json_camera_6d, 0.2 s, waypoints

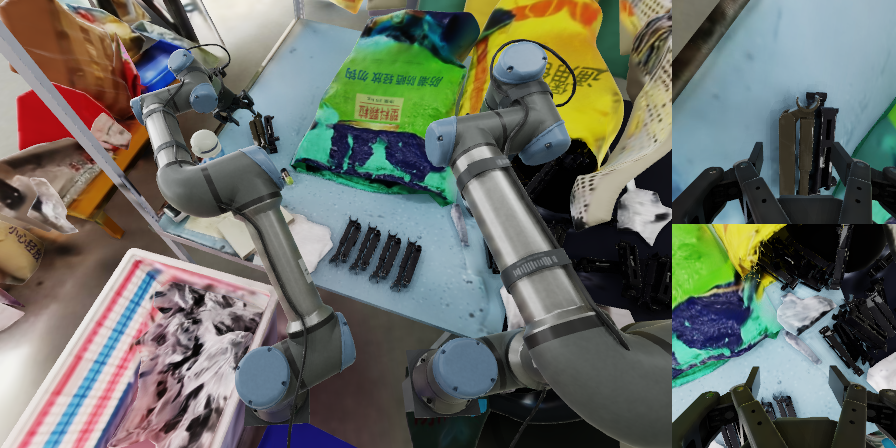R 355 -170 888, 16 31 94, 74 59 -32, 71. L -323 -380 1309, 40 27 88, 86 -45 -25, 69. Camera 1013, -2 -51 -86
{"right": {"position": [0.355, -0.170, 0.888], "rotation": [0.647, -0.751, 0.133, 0.744, 0.585, -0.322], "gripper": 0.071}, "left": {"position": [-0.323, -0.380, 1.309], "rotation": [-0.325, -0.854, 0.406, 0.858, -0.447, -0.253], "gripper": 0.069}}

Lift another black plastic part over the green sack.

{"right": {"position": [0.354, -0.171, 0.889], "rotation": [0.643, -0.754, 0.132, 0.746, 0.579, -0.329], "gripper": 0.070}, "left": {"position": [-0.318, -0.380, 1.321], "rotation": [-0.326, -0.855, 0.403, 0.858, -0.447, -0.253], "gripper": 0.070}}
